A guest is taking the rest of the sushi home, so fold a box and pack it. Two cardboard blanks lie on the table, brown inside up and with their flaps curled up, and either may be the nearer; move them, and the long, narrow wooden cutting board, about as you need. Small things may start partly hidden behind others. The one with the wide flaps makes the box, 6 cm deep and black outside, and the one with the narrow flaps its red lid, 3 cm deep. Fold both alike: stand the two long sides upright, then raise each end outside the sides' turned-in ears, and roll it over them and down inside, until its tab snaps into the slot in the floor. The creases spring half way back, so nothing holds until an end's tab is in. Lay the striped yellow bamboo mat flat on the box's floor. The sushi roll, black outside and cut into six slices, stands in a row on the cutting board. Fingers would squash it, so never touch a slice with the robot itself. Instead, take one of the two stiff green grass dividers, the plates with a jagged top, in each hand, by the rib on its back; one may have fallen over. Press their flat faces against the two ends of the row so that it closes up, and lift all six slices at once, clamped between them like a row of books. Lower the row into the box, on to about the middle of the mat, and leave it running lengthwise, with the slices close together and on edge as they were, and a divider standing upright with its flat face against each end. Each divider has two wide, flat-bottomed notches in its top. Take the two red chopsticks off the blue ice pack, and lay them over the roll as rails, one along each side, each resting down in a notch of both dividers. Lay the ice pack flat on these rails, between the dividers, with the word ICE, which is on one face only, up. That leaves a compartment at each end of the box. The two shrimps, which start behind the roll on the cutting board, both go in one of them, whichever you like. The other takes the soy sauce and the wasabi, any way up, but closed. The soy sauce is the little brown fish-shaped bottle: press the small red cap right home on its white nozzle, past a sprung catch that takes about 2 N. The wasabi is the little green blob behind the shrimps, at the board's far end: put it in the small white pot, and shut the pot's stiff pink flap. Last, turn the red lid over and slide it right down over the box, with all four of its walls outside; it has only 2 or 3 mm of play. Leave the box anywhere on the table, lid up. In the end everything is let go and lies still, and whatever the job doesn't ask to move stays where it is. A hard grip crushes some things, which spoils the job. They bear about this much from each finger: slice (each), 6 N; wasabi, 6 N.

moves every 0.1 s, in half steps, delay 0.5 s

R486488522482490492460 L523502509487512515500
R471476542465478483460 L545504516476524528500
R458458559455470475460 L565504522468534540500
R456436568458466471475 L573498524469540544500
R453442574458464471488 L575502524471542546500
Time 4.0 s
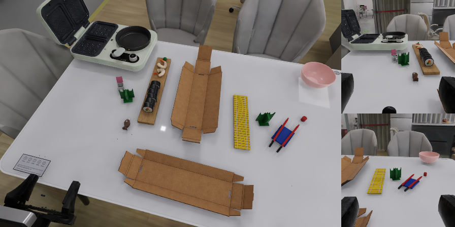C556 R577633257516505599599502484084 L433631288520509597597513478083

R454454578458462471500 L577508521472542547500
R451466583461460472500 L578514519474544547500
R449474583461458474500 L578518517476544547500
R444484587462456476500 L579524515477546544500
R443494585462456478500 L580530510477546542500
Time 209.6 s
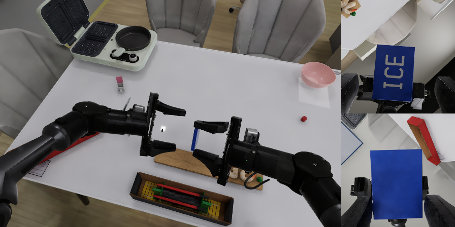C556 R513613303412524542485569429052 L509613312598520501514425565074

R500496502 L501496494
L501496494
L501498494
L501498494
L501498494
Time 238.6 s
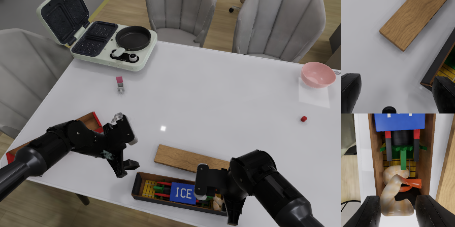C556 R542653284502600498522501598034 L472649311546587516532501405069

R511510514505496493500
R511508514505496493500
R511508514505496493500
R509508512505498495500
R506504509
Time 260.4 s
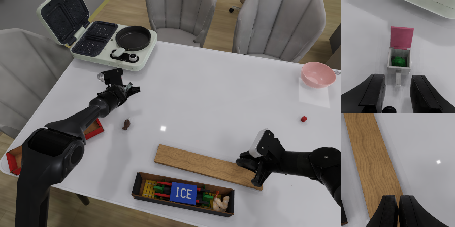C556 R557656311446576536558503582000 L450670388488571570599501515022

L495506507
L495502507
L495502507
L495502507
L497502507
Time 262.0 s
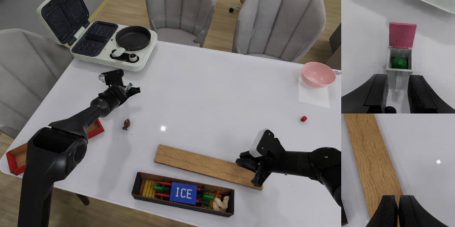C556 R557656311446576536558503582000 L449674390489572569599501515015

hold
L500500498500500500504
hold
hold
hold
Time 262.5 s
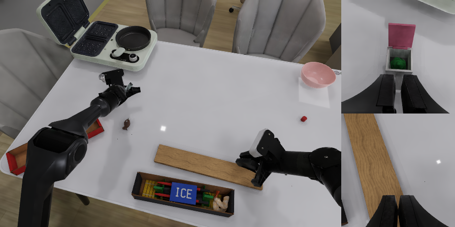C556 R557656311446576536558503582000 L450674390490572569599501514005

R460510513502482502500 L506462474498504500500
R422518526503464503500 L514424452496508501500
R401526525501456506500 L535418430496528501500
R401530516501456506500 L556426424497546503500
R420524508501464506500 L575458423497560503500
R433520505501470506500 L584478427499566504500
R453512502499480506500 L585486433499566504500
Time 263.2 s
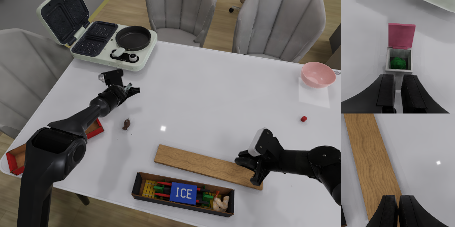C556 R554656313444576534554502584000 L449672388489573568599501514005

R467506499499486504500 L584486436500566502500
R483502496499492504500 L584484438500564502500
R491498496 L584484438500564500500
R493498495 L582488436498564498500
R493498495 L579492433494566499500
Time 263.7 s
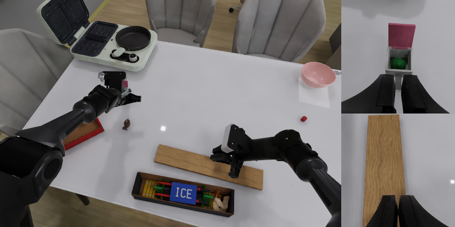C556 R537662318435574520531502595000 L458661372508577563598505482005

R495498495 L580496428493566497500
R495498495 L582500426493564497500
R495498495 L585506423493564495500
R497498497 L588512420492564494500
L594520417493564489500
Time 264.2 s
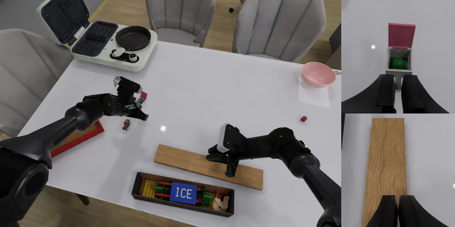C556 R535663319434573517528502596000 L472658357533580550579505438005

L598524416493564485500
L601534413492564483500
L604546408488564482500
L606548406489564480500
L608544406489564478500
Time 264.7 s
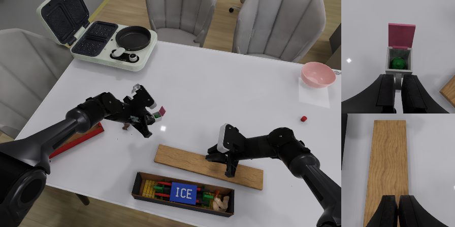C556 R534662318433572517527503596000 L485656343551582528541505409005

L596540417489554478500
L584540427487546480500
L558534450486526485500
L539526466485512487500
L527514475485502487500
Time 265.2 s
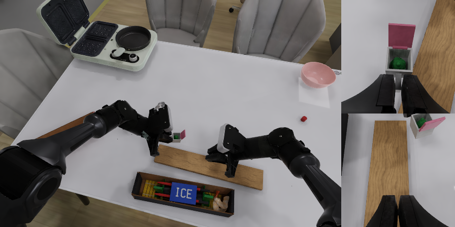C556 R534662318433572516527503596000 L501662328561579502496506400005

L524506478483500488500
L522506479483500489500
L520506479483498489500
L519506477484498491500
L519506477482500492500
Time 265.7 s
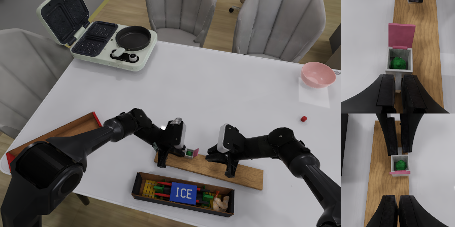C556 R534662318433572516527503596000 L511669321563576488472508404005

L518504480484500491500
L514502482488500494500
L508502488493500497500
L504500491
L499500496
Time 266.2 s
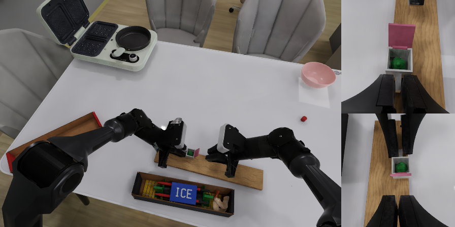C556 R534662318433572516527503596000 L512669320565575487472507404005

hold
hold
hold
hold
R479506505
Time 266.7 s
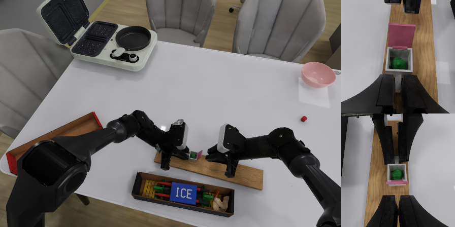C556 R534662318433572516527503596000 L514670318567572483473503404005

R459512507
R463512508
R466506514
R469504515
R465506516
R467502516
R475500516
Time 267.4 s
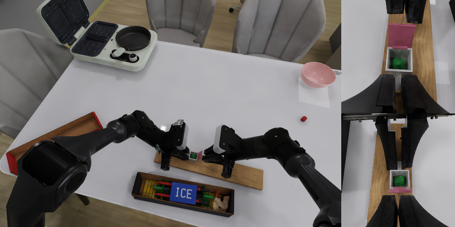C556 R530663318432572515525503597000 L514670318567572483472503404005

R481502515
R485506516
R487510515
R491512514
R495514513
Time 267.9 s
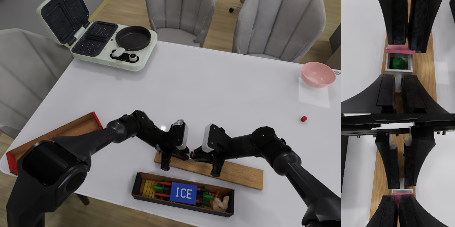C556 R523664319432572514525504597000 L514670318567572483473502404005

R499514513
R501512512
R500512510
R502512510
R502512510
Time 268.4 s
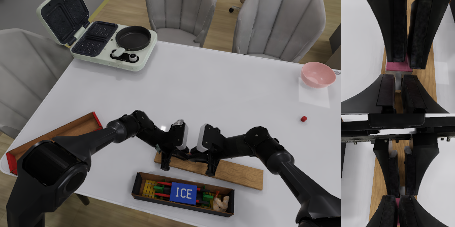C556 R521665319432572514525504597000 L514670318567572483473502404005

R502512510
R502512510
R502512508
R504510507
R503510505
R503510505
R505508503
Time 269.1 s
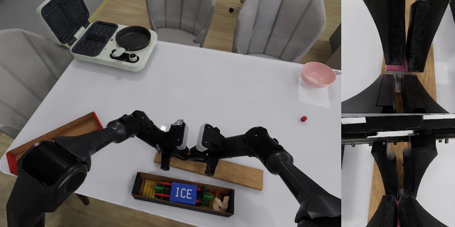C556 R520665320432572515526504597000 L514670318567572483473502404005

R504508501
R504508501
R504508501
R504508501
R504508501
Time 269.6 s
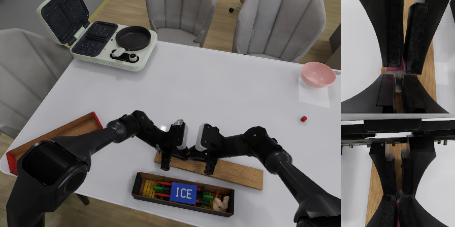C556 R520665321432572516526503597000 L514670318567572483473502404005

R504508501
R504508501
R504508499
R504508499
R536478496499504496534
R568448493497510497534
R599450504494532493523
R614448513492550492500
R611454520492560492500 L476462503498482511500
R611460526494566491500 L451424509499464523500
R613464529494568491500 L435414505498444527500
R616464533496568491500 L433422501500432527500
R622468540498568490500 L430450491497426523500
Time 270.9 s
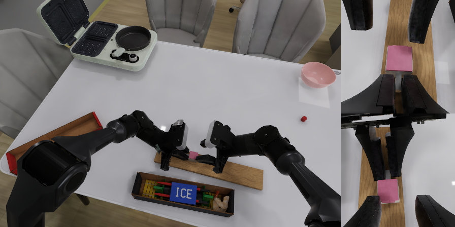C556 R531663322437575522536503593033 L514670318567572483472503404005

R626472547500568490500 L435470484497424523500
R630474558504566491500 L439478483499424521500
R633476568510564490500 L442478487500422518500
R635482570512562491500 L449480485501422514500
R638482567517560492500 L457484483503422512500
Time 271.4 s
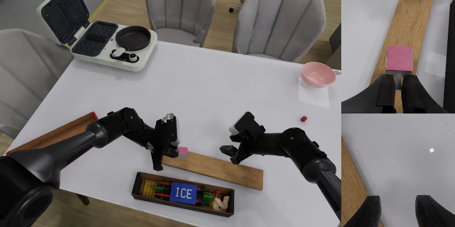C556 R553660326457581540573505568033 L503657315557582496497498400005

R642478566521558491500 L471490480504422507500
R646472565524558490500 L479494478505424505500
R648468563529556491500 L490498476507424503500
R651464560533556490500 L497502470508426500500
R648458554535552490500 L501504469508432498500
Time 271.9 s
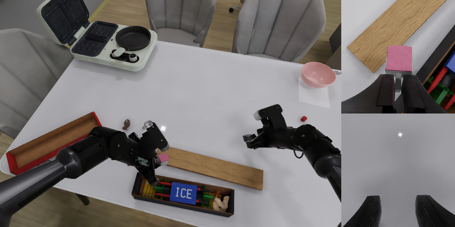C556 R576663334481584551595503531033 L489653304538592513544494411005

R643452551537548490500 L504506472508438498500
R630446546537540490500 L508506480507450496500
R617440543539534489500 L509506486508458498500
R599434537536528488500 L512504497508474498500
R586428536534522486500 L512504506508484500500
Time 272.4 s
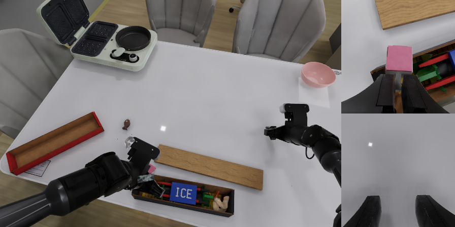C556 R601670342503581559600502492033 L483652293519595525584498446005

R568424530529516485500 L513518513508494500500
R555424526525510484500 L515534519510500500500
R542426521521506485500 L516546523510504500500
R535426519521502485500 L520554524510506500500
R531426518519500483500 L524548523510508500500
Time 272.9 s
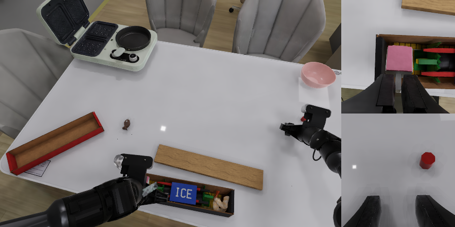C556 R619675346519575564594506466033 L482652285509595529597498477005

R529426518519500483500 L524540523510508500500
R526426517519500483500 L521532520508508500500
R526426517519500483500 L516528515506506501500
R524432515517500486500 L518518516506508501500
R515442513514500491500 L518514516508508500500
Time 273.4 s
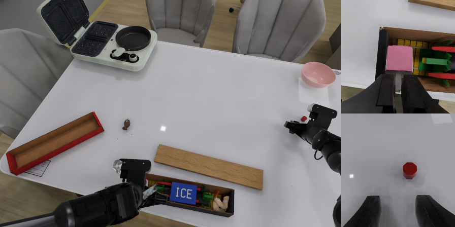C556 R623675347523572565592507461033 L481657285507595530598498482005

R508460508509500494500 L518514516508508500500
R503478505 L518514516508508500500
R500492502 L516510515506508501500
L510504510504504499500
L505500505
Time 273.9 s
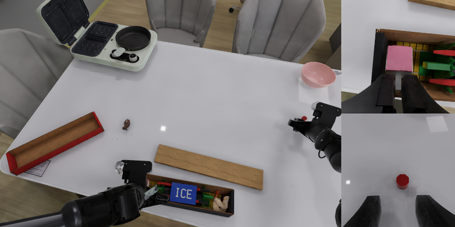C556 R626670349526568569592504461033 L481660285507595531598498482005

L505498503
L502498502
hold
hold
L502498500500500500514
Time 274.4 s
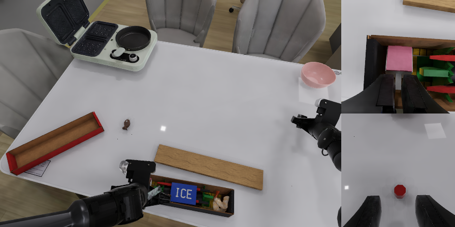C556 R627666350528565571592503461033 L483662287508594533598499479005

L502498500500500500506
hold
hold
hold
hold
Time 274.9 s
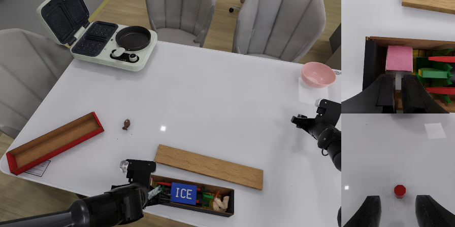C556 R627666350528565571592503461033 L483662287508594533598499479007

hold
hold
hold
L494464520511500487500
L492430539521500475500
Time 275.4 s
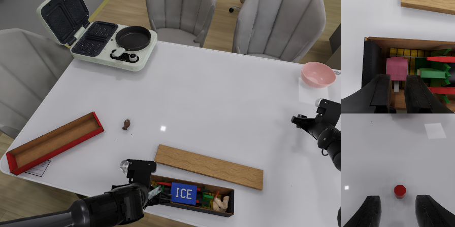C556 R627666350528565571592503461033 L484662287508594534598499479011

L474432574521500477500
L453454601515502484500
L444482615513504495500
L449490618516504496500
L460502622520502497500
L465514625523500501500
L465522623525500501500
L460524622525502502500
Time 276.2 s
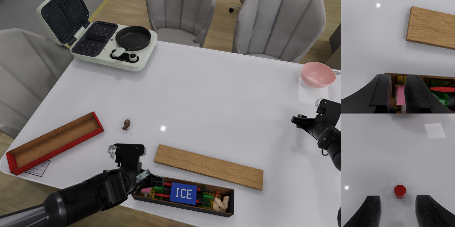C556 R627666350528565571592503461033 L479654299516589542598491480011

L461522609523504501500
L463518597520506499500
L471512578518506496500
L476506565515506494500
L486496548513506495500
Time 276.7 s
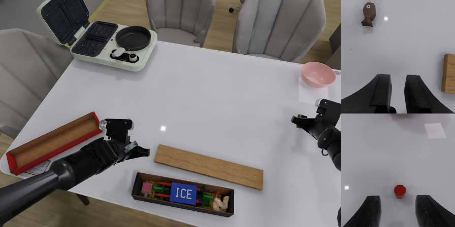C556 R627666350528565571592503461033 L468659322512586550598497481011

L494488536513504495500
L502482526511504493500
L506478519510502491500
L508476517510502491500
L507474515510502491500
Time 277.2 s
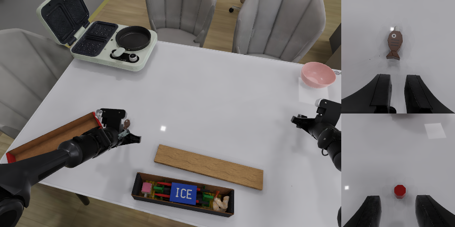C556 R627666350528565571592503461033 L459667337510583555598502479011

L507476513508502492500
L507476513508500492500
L507478511506500492500
L506480509507500494500
L503484505505500497500
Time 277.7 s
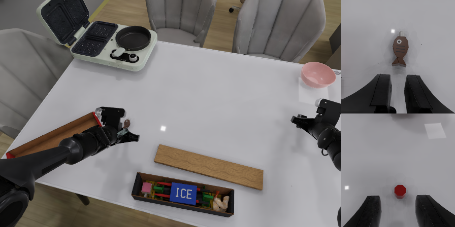C556 R627666350528565571592503461033 L458668339510582556597503477011

L502492502
hold
hold
hold
hold
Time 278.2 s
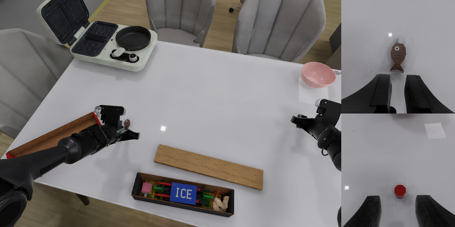C556 R627666350528565571592503461033 L459666341513580558597501477011

R504510509495504503500 L502512518497502503526
R508518517491506504500 L504518534493504506526
R508526519487506507500 L506524544491504506515
R507538513485506506500 L500530537489502507500
R503536505487504505500 L499524521491500506500
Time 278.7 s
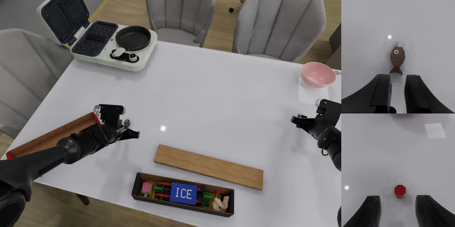C556 R627666350528565571592503461033 L459665341513580559597501478011

R503534503489502505500 L497524513493500504500
R502530502491500504500 L498524509492500502500
R502528502492500502500 L498524511492502500500
R502526500492500502500 L499518506492502500500
R502526500495500503500 L499516506494502499500
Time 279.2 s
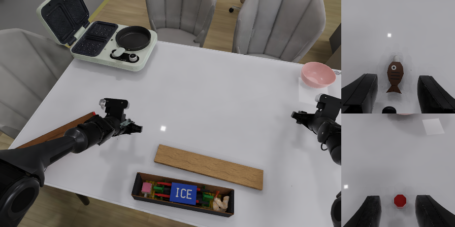C556 R629667353529568568591504458033 L461668348513582556597502475037

R502526502494500501500 L499516506
R502526502493500504500 L499518506494500499500
R502526502493500504500 L499518506
R502520498495500503500 L499512504
R501516496 L498506502
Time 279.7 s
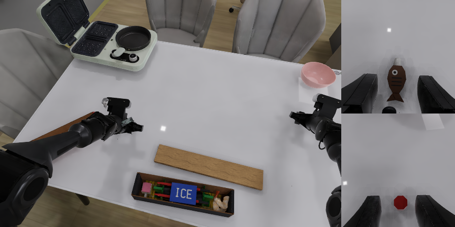C556 R629670355528570565590503457033 L461671349513584553597501474037

R501514494
R501512494
R501512494
R501512494
R501512494
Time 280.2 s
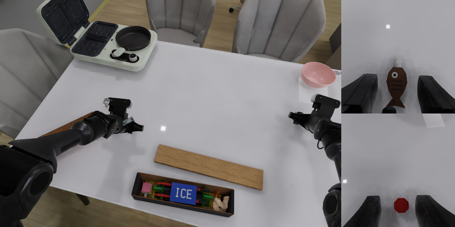C556 R629673356528571565590503457033 L461674350513585550596500474037

R501512496
R503510495
R503506495
R503502497
hold
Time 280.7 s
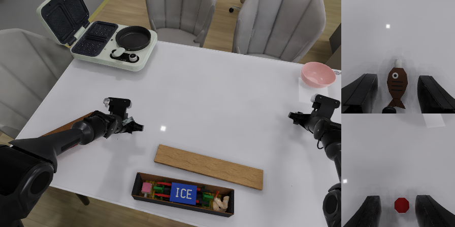C556 R629673356528571565590504457033 L461674350513585550596500474037

hold
R500498500500500500495 L500500500500502500495
R500498500500500500495 L500500500500502500495
R500498500500500500490 L502500500500500500490
R500498500500500500490 L502500500500500500490
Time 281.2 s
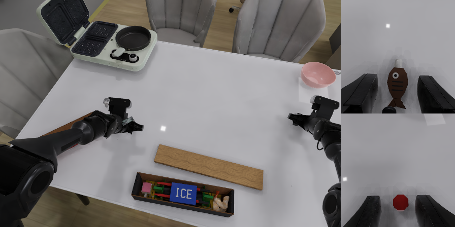C556 R629674355527572563590503457033 L461674350513586550597500474037

R500498500500500500490 L502500500500500500490
R500498500500500500490 L502500500500500500490
R500498500500500500491 L502500500500500500490
R500498502500500500492 L502500500500500500490
R500498502500500500495 L502500500500500500495
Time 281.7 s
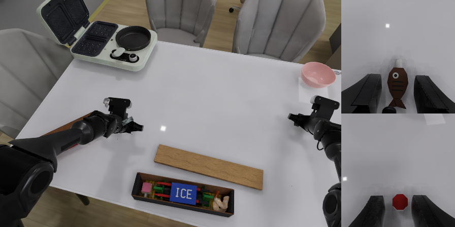C556 R629674355527573563590503457023 L461674350514586550596500473027

R500498502500500500495 L502500500500500500495
R500498502500500500505 L500500500500500500495
L500500500500500500505
hold
hold
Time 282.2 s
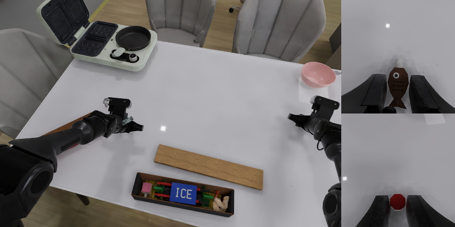C556 R629675355527573563590503457015 L460674350514586550597500474020

hold
hold
hold
hold
hold
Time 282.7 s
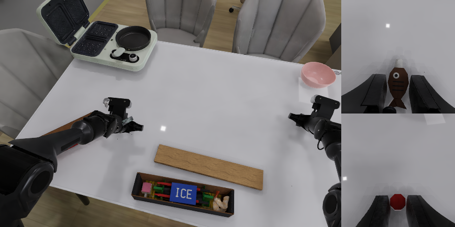C556 R630674355527573563590503457015 L460674350513586550597500474020

R492460481491500504500 L499462480500506498500
R482422465479502509500 L497422460500510498500
R454402451479504523500 L526412453502534500500
R429394449484508537500 L554422459504552501500
R396422450489514552500 L577452470504570501500
R376452452493518561500 L589470478504576501500
R362472454495520567500 L598474480506582499500
R357484451493520569500 L602478479505582497500
R359486448491520570500 L603490464502584498500
R359484448491520570500 L602498454500584498500
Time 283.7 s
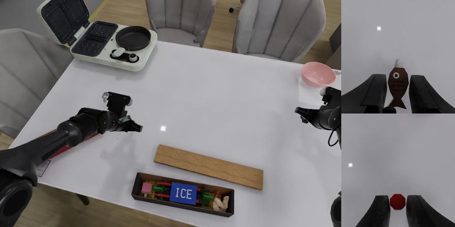C556 R623660347519582554588510454015 L465662345523585547590500456020

R358490446487522571500 L602506434498586498500
R356496445482524572500 L603510419496584499500
R355510439471528572500 L603516403494584501500
R354522435463530572500 L602520390492584502500
R359534430452532570500 L597522394490576502500
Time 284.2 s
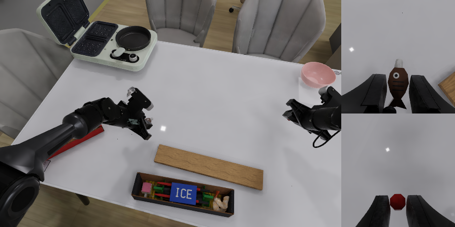C556 R597650339492584553568544442015 L482657341545584530552503414020

R365544428446532570500 L588524400490568502500
R370550425439532567500 L564518428490542500500
R374556424435530564500 L542512449489522498500
R375558422432528563500 L522504468489510496500
R373558420430528563500 L513498475491504496500
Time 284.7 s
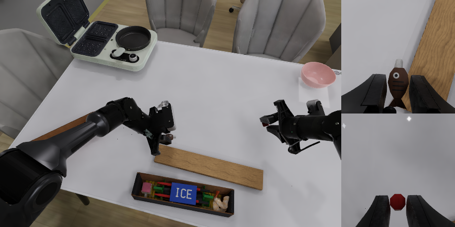C556 R570645330468580550532559426015 L500660328551586502496505400020

R364562426434524560500 L509494477491502496500
R358566434435518556500 L509494477491502496500
R363570449447510545500 L507494476489504496500
R373572463457504535500 L507494476489504496500
R407560472468500524500 L508494480491502496500
